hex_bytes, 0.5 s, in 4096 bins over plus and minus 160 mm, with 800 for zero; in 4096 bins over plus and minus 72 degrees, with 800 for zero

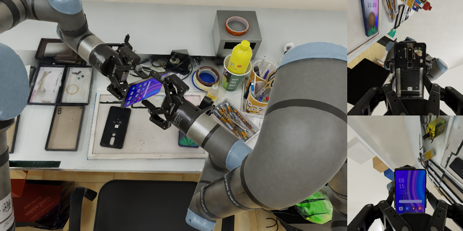R -42 637 451, -75 0 66, -33 86 -38, 88. L -60 624 436, 74 0 -68, 33 -87 37, 74. Camera 856, 4 87 50, 100 -4 0

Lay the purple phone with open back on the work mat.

7CC8344F27FD7F26C300086A77271C8B88787ED9D7
